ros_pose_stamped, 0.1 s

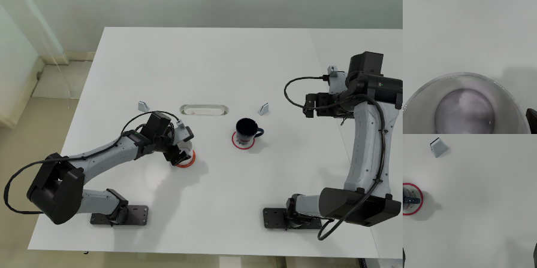R 269 -351 303, 45 1 -89, 0 -100 -1, 98. L 240 90 88, 29 -55 -78, -87 -48 2, 89. Camera -165 7 899, 50 2 -87, 2 -100 0
right_pose: {position: {x: 0.2695, y: -0.3506, z: 0.3034}, orientation: {x: -0.973, y: 0.002, z: -0.230, w: 0.005}}
right_gripper: {position: 0.0982}
left_pose: {position: {x: 0.2399, y: 0.0904, z: 0.0881}, orientation: {x: 0.814, y: -0.477, z: 0.282, w: 0.176}}
left_gripper: {position: 0.0893}

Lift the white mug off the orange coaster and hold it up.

left_pose: {position: {x: 0.2426, y: 0.0915, z: 0.0895}, orientation: {x: 0.816, y: -0.473, z: 0.283, w: 0.171}}
left_gripper: {position: 0.0760}
